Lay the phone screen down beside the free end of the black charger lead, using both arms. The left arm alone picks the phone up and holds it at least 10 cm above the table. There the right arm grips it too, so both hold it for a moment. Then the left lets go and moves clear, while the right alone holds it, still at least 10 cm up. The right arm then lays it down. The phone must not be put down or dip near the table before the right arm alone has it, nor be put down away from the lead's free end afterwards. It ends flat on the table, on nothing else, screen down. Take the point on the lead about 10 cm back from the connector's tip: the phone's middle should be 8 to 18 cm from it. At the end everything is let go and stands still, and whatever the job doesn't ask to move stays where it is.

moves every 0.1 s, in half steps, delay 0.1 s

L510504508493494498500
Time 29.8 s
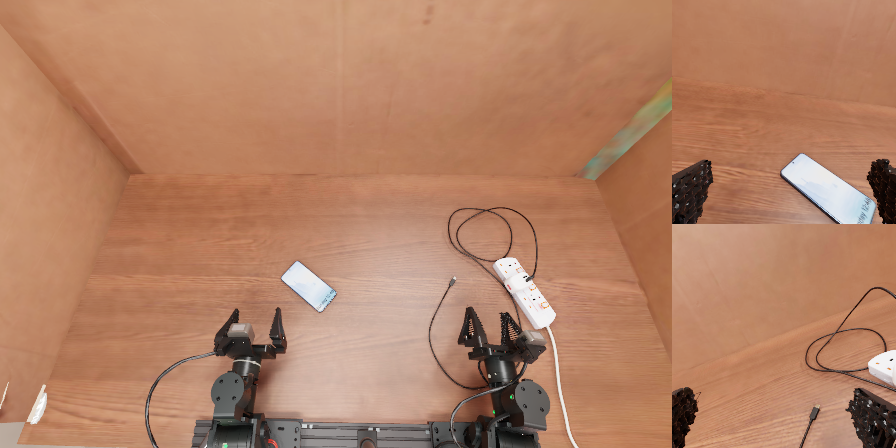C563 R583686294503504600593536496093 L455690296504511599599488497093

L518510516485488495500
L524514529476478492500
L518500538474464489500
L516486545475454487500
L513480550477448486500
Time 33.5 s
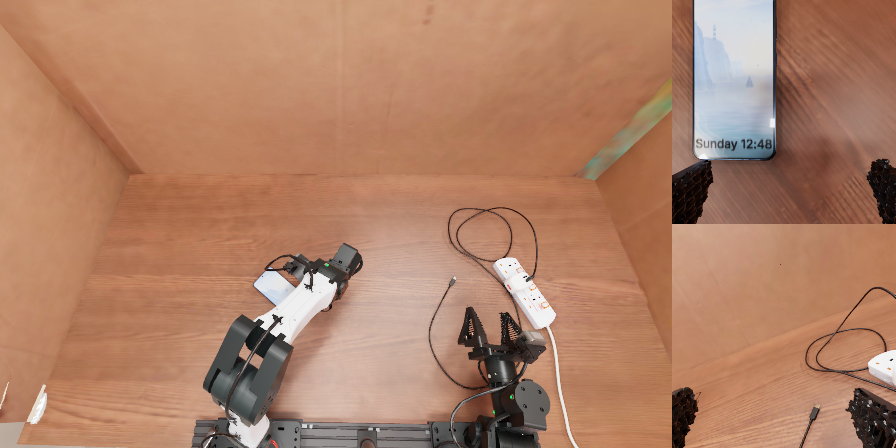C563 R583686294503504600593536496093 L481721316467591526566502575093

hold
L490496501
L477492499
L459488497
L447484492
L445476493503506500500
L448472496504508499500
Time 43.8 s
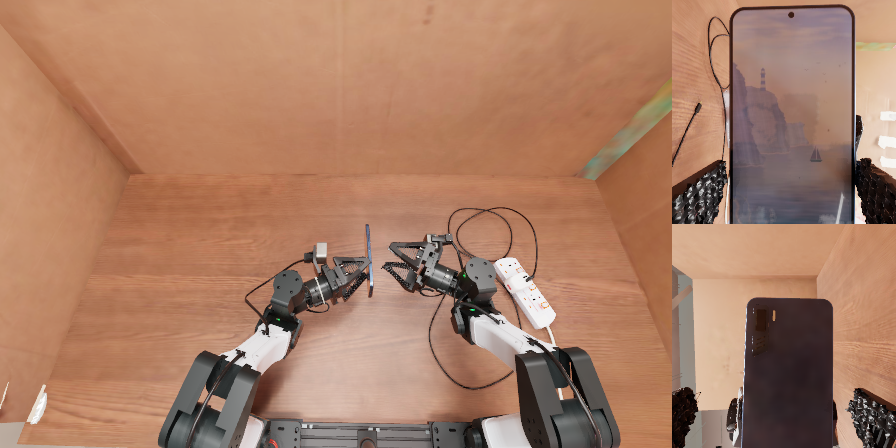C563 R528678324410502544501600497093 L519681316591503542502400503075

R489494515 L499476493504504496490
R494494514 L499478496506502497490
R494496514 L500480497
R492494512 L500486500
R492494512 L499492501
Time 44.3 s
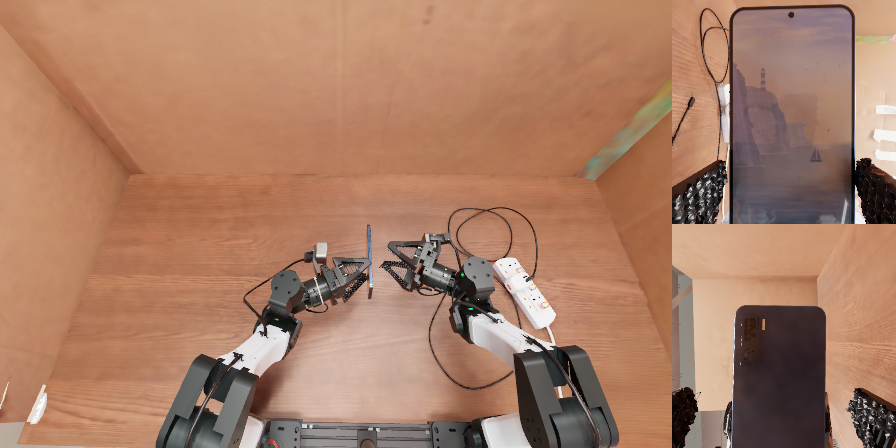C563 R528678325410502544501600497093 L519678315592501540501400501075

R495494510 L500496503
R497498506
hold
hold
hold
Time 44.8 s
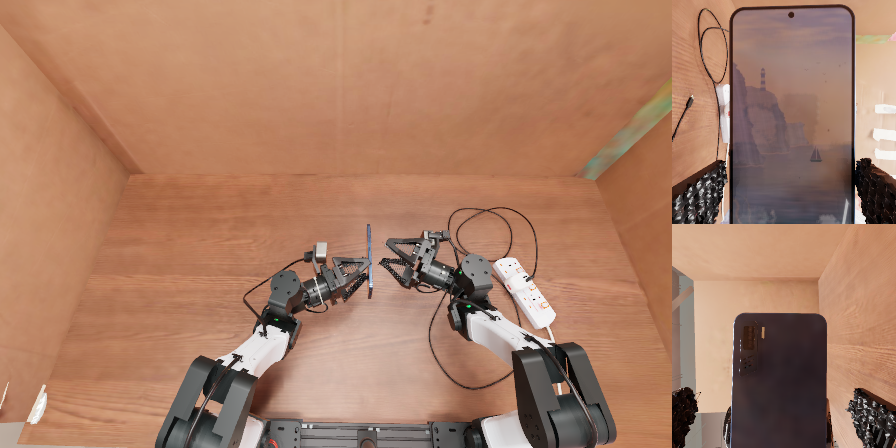C563 R527678326411502545501600497093 L519678315592501540501400501075

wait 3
R493500498
R485502498497496500500
R480504499
R482504501
R482504501
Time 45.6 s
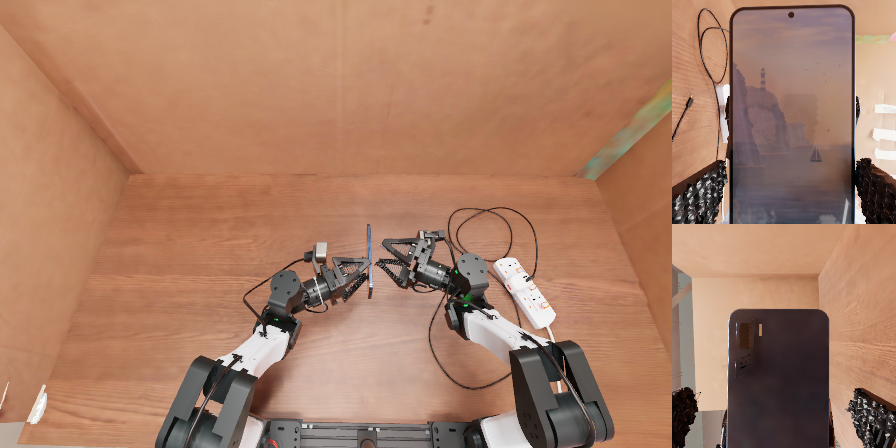C563 R524678325410502543501600497093 L519678315592501540501400501075

R483502502
R483500502
R484500503
R490502504
R490502504
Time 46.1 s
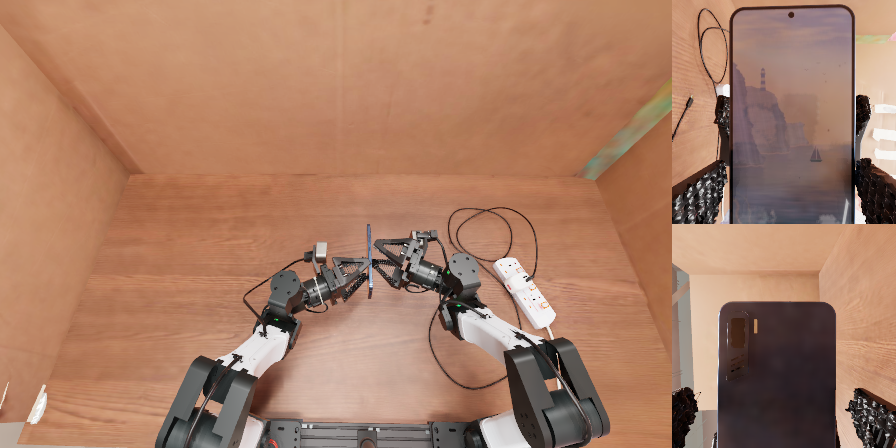C563 R520678325409502542501600497093 L519678315592501540501400501075

R489502502
R490502501
R491502502
R491502502
R494502503500500500460
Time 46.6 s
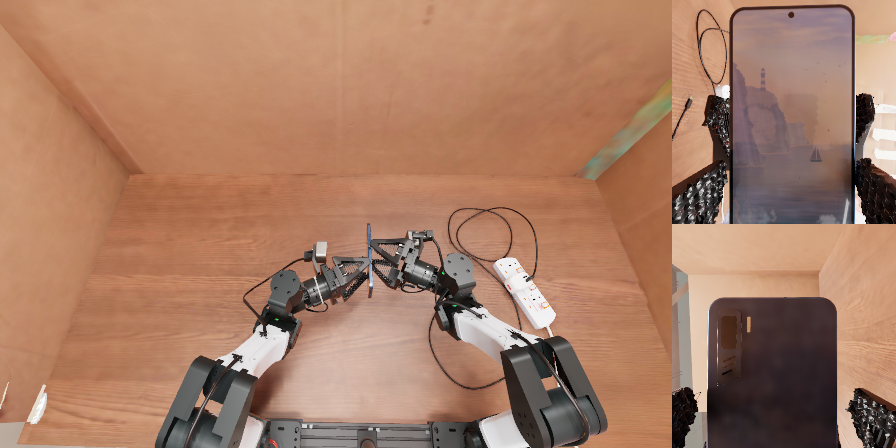C563 R518678325410502543501600497093 L519678315591501540501400500075

R499502501500500500460
R501502501500500500460
R503502500500500500460
R503502500500500500460
R503502500500500500460
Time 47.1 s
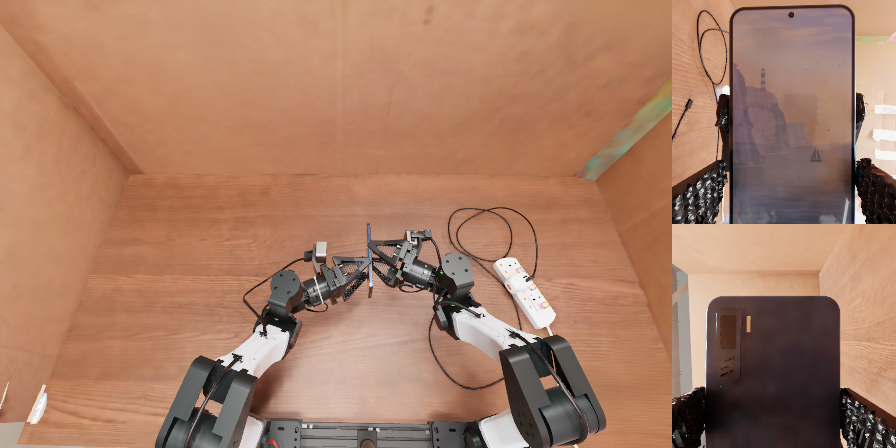C563 R517678325409502542501600497076 L519678315591501541501400501075

hold
hold
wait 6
L500500500500500500518
L500500500500500500518
L500502500500500500515
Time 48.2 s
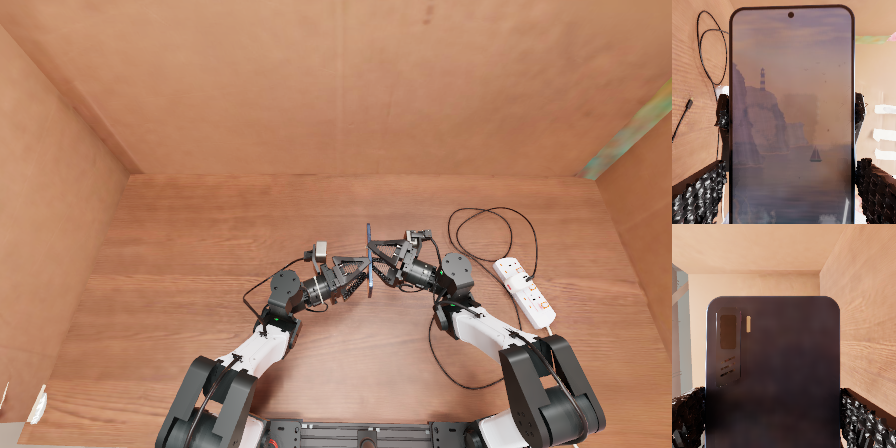C563 R517678325409502542501600497076 L519677315591501541501400500083

L500508497
R499496499 L500510497
R499496499 L500510497
L500510497
L488510492
L475508487
R501496499 L453508475
L438510462
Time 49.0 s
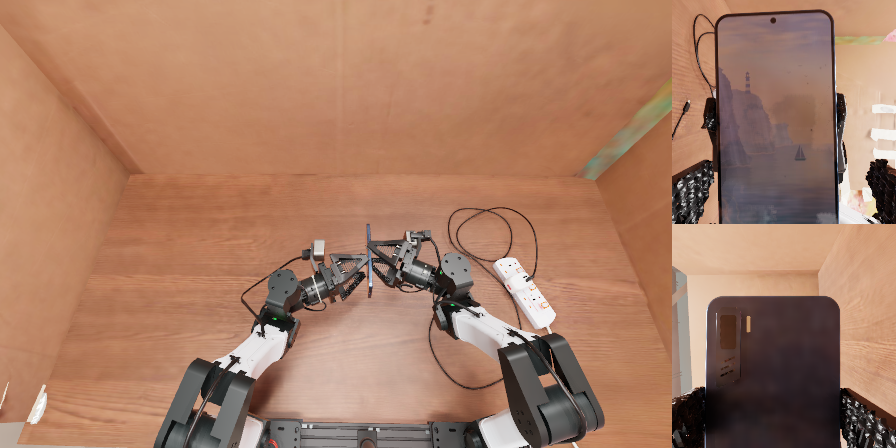C563 R517679326409502542501600496076 L515675316591499542500400498091

R514496498502498490490 L437516449493504501500
R527496497504496480490 L439520442493506501500
R548484499517492468490 L446522441491508502500
R563462504533486462490 L450524442489510502500
R561468507545480457490 L464524449489510502500
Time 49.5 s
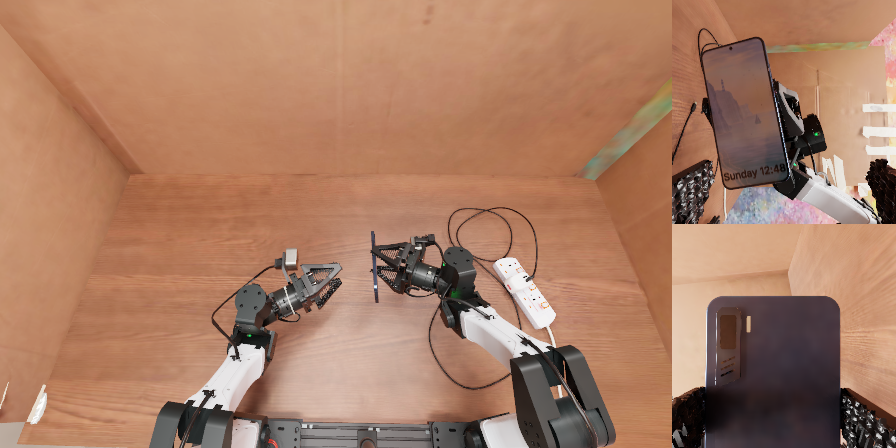C563 R525687325411523540517597481076 L501673309589498545500400495091

R552482510552476456490 L473524452490510501500
R535506509552472453490 L482526459490510501500
R526522511550472451490 L486528464487508501500
R518538516546472450490 L490528468487506501500
R517556522539476448490 L489526470489506499500
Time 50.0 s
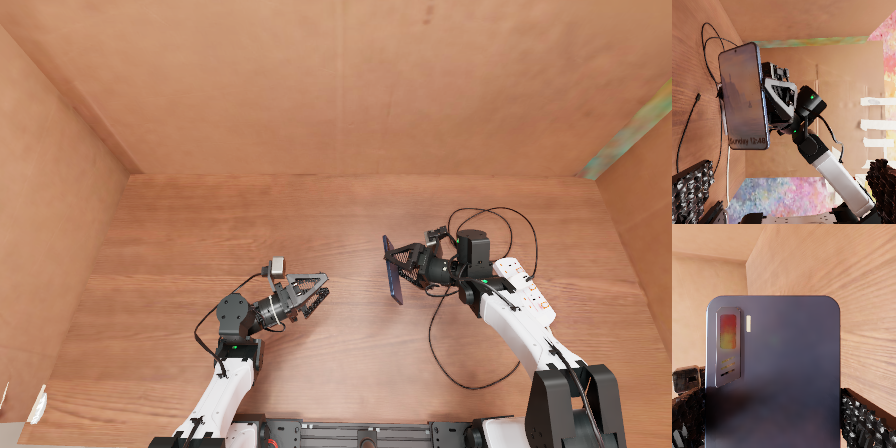C563 R532691324416542533543590496076 L496672304590498543500400495091

R515564522535480446490 L489526473489506499500
R510566523532480446490 L489528473489504499500
R506566519529480446490 L489526473489504499500
R502570517525480447490 L489526473486504499500
R502572514521480446490 L490528474486504499500
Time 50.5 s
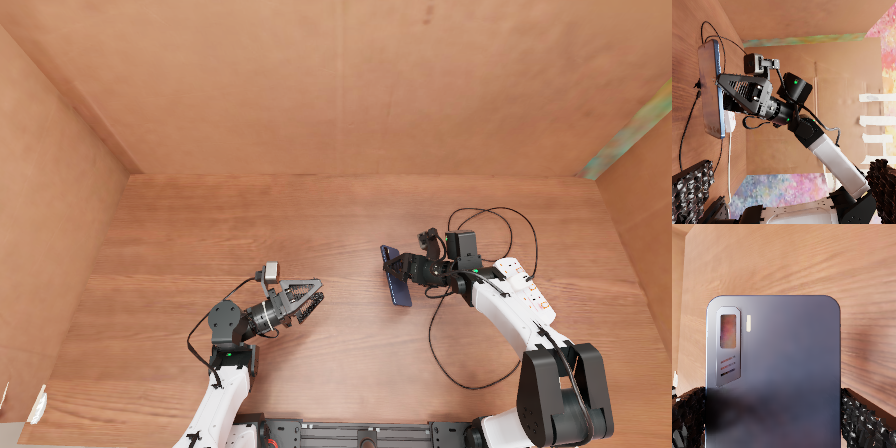C563 R536708325432566532572567515076 L493671301590498543500400494091

R502574514520482444490 L491528476487506498500
R502570514520482444490 L497528481487506498500
R503564516518484446490 L499530484486504499500
R503540516515488462490 L502528487486504499500
R505530517516488461490 L502526487489504499500
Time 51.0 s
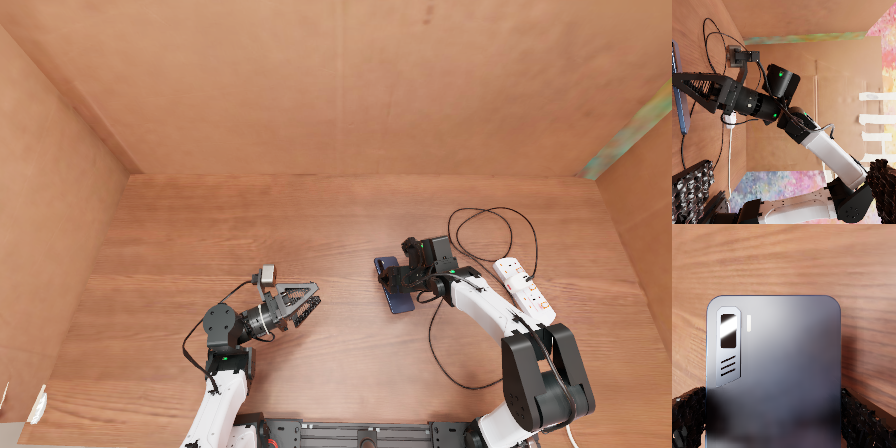C563 R537722324454583531588539527076 L492671299591498542500400495091

R503524519518488457490 L501526489490504498500
R499526517517486450490 L501526489489502499500
R502524517515486448490 L500522492490502498500
R506520516514488453490 L502514496493502498500
R508516517513490461490 L500508497
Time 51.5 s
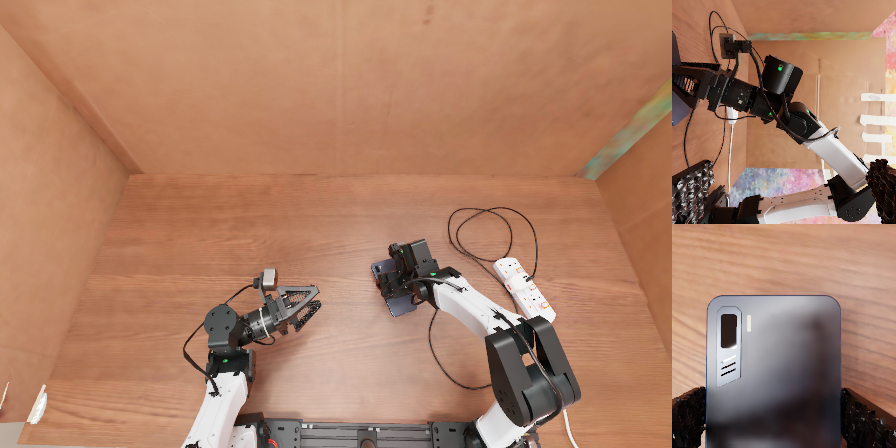C563 R537728325475590534592512536076 L492674297591499541500400498091

R506516516508494473490 L500506500
R505516514506496483490
R499510514505498490490
R495510513505498493490
R492514510
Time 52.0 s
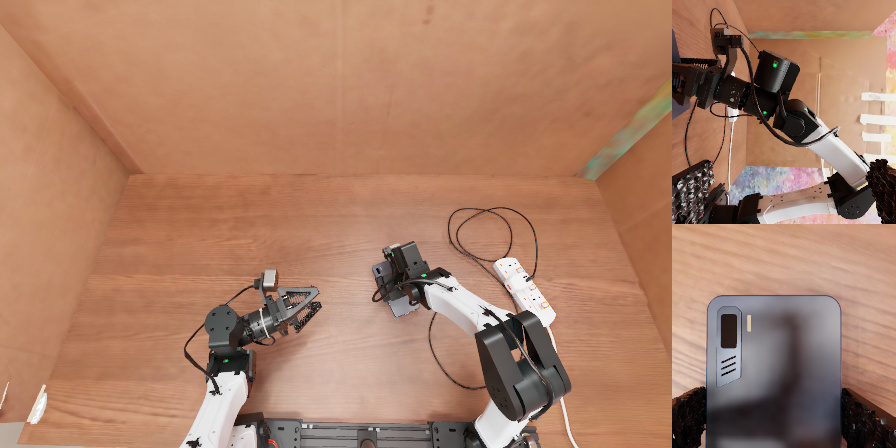C563 R538730326483592537593502538076 L492675297591499540500400500091

R493512507
R493514504
R494516503
R496514501
R496514498
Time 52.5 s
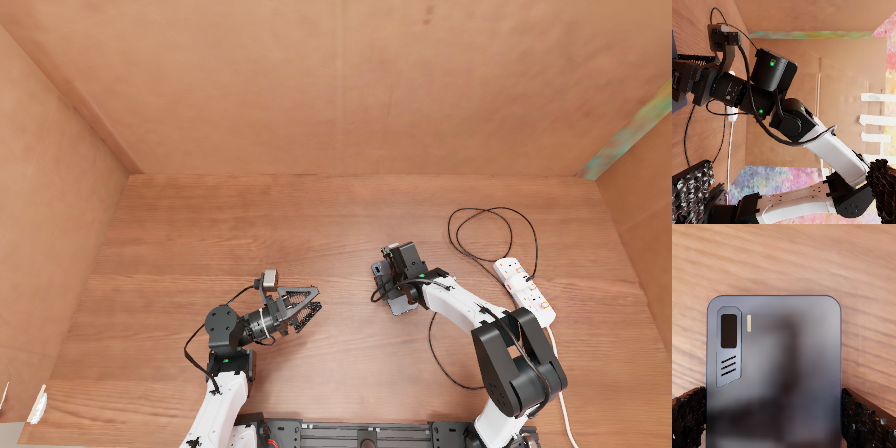C563 R538732327484591538593501538076 L492675297591499540499400500091

R496512498
R497512497
R496510498
R496510498
R496508498
R497504500
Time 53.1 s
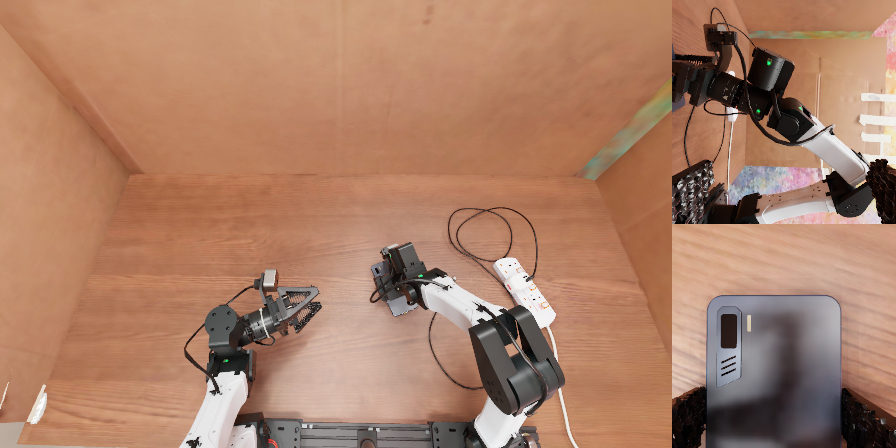C563 R538733327484592537592500539076 L492675297591499540499400500091

hold
hold
hold
hold
R499498501500498503517
R499498501500500503517
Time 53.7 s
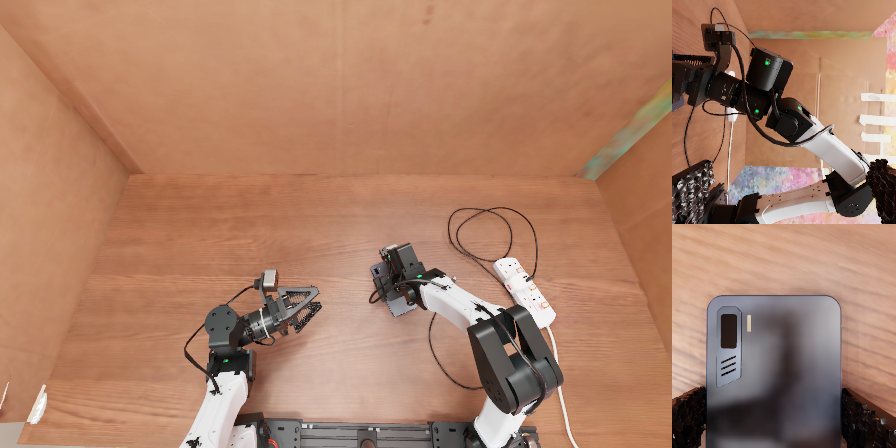C563 R538733327485591537592499539077 L492675297591499540499400500091

R500498500499500501515
hold
hold
hold
hold
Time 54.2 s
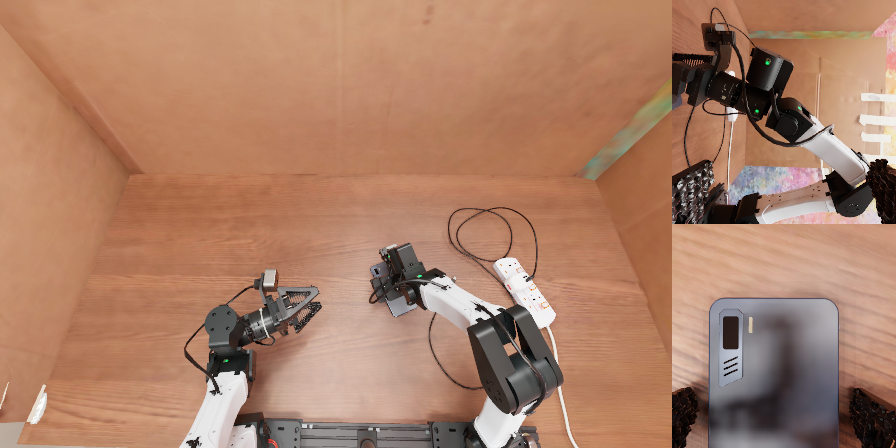C563 R538733327485591538592499539092 L492675297591499540499400500091

R500492500
R500486500
R500470500
R500454503
R498434504506500503500
